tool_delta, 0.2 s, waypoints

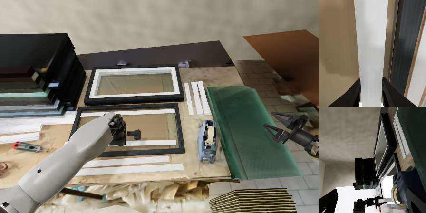R 482 587 354, -65 15 74, 10 99 -11, 86. L -192 758 323, -4 100 -1, 4 0 -100, 26. Base. Head 0 54. Camera 808, 0 81 59, 100 -1 0

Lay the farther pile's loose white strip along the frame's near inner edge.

R500501500501500499499 L502496501500500500495 B500500499
